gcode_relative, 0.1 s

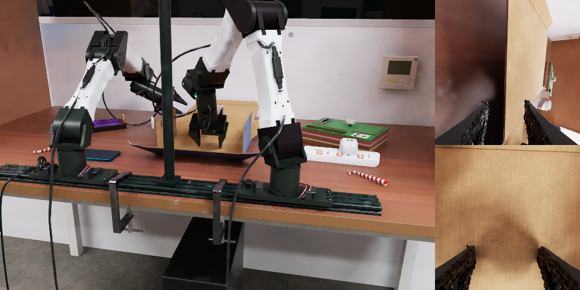R 320 -13 17, 41 3 -91, 4 -100 -1, 60. L 568 151 68, 29 -84 -46, -4 -49 87, 34. Camera -749 -257 367, 93 19 -31, 20 -98 1

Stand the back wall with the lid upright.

T1 G91 G1 X-0.4 Y-1.6 Z-0.6 A-0.3 B0.1 C-0.1 S59.8
T2 G91 G1 X3.0 Y-6.1 Z-2.9 A0.1 B0.1 C-0.3 S34.2
